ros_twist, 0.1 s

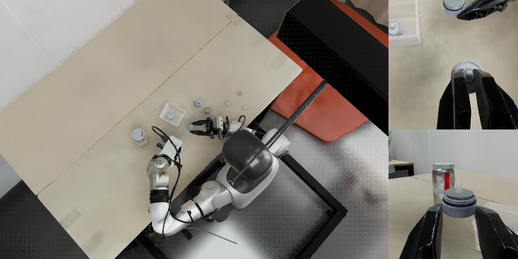R 264 -1 93, 64 75 19, 76 -65 -2, 26. L 234 101 136, 17 -69 -70, -97 -25 1, 8. Camera -24 255 1392, 21 -19 -96, -67 -74 0

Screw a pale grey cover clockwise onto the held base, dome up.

right_twist: {linear: {x: -0.002, y: 0.005, z: -0.003}, angular: {x: 0.00, y: 0.00, z: -0.23}}
right_gripper: {position: 0.000}
left_twist: {linear: {x: 0.020, y: -0.065, z: 0.013}, angular: {x: 0.03, y: 0.01, z: 0.03}}
left_gripper: {position: 0.000}
